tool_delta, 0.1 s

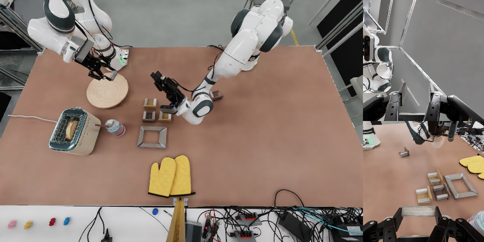R -401 662 528, 71 68 -19, -23 -3 -97, 63. L -122 524 418, -58 -74 34, 64 -67 -38, 44. Camera 931, -1 94 35, 100 1 0

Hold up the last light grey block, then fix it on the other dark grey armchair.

R549504508495507505460 L500500500500500500501
